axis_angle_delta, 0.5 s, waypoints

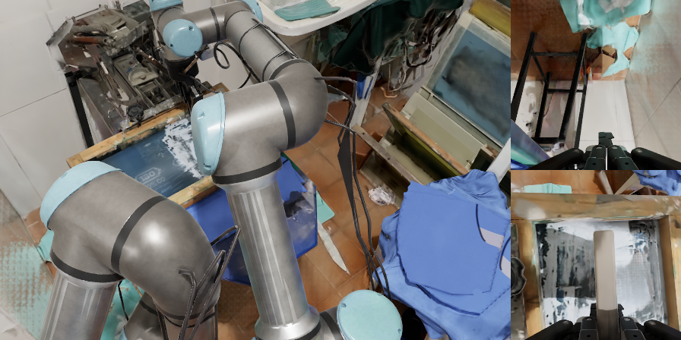R 703 -235 102, -26 0 -96, -96 -1 26, 19. L 475 46 -17, 78 8 -62, -11 99 0, 1. Camera -163 77 1081, 51 -29 -81, -50 -87 0

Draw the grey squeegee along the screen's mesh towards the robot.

right position: -0.7 -0.2 -0.1; rotation: -0.21 -0.98 0.05 0.3; gripper: 0.0
left position: 0.0 0.0 0.0; rotation: -0.93 -0.31 0.19 0.1; gripper: 0.0
